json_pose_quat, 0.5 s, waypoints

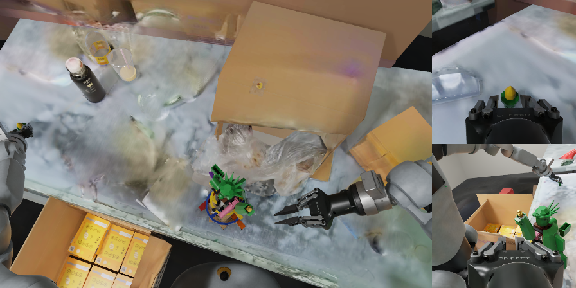R 255 -116 343, -12 87 -48, 98 1 -22, 17. L 653 715 33, 64 32 -70, 44 -90 0, 41. Camera 151 36 1158, 34 -1 -94, -4 -100 0
{"right": {"position": [0.255, -0.116, 0.343], "rotation": [0.422, -0.644, -0.573, -0.282], "gripper": 0.017}, "left": {"position": [0.653, 0.715, 0.033], "rotation": [0.089, -0.899, -0.208, -0.375], "gripper": 0.041}}

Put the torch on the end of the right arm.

{"right": {"gripper": 0.018}, "left": {"position": [0.652, 0.711, 0.041], "rotation": [0.089, -0.897, -0.208, -0.379], "gripper": 0.000}}
